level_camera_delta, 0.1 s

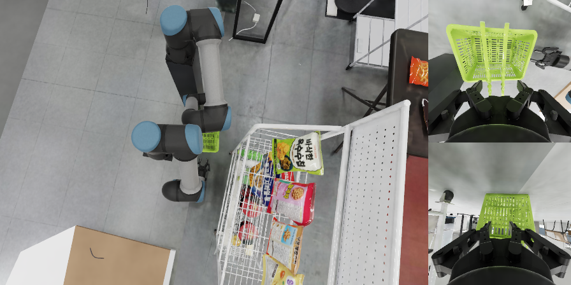R -86 1746 139, 15 33 93, -99 7 14, 44. L -80 1528 380, -30 94 -14, 2 -14 -99, 85. Camera 1875, 0 99 16, 100 0 0

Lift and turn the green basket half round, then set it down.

R501502518501501500460 L495516500500501500498
